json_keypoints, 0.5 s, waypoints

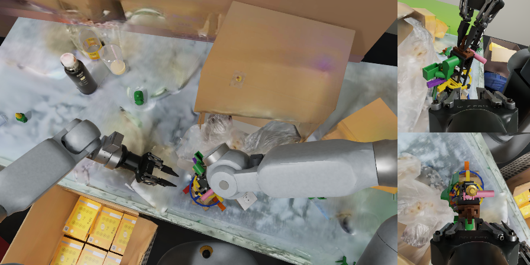R 345 6 273, 21 15 -97, -61 80 -1, 19. L 342 102 224, -29 -81 -51, -95 20 23, 32. Camera 151 36 1158, 34 -1 -94, -4 -100 0
{"right": {"points": [320.6, -11.8, 389.1, 357.1, -9.9, 273.2, 333.5, 21.2, 272.8]}, "left": {"points": [377.4, 198.9, 284.9, 317.9, 107.0, 229.5, 367.1, 96.7, 217.7]}}

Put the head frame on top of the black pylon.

{"right": {"points": [319.9, -11.1, 389.9, 359.7, -13.5, 274.0, 329.3, 26.5, 273.6]}, "left": {"points": [377.2, 198.9, 285.0, 318.0, 106.9, 229.4, 366.9, 96.8, 217.7]}}
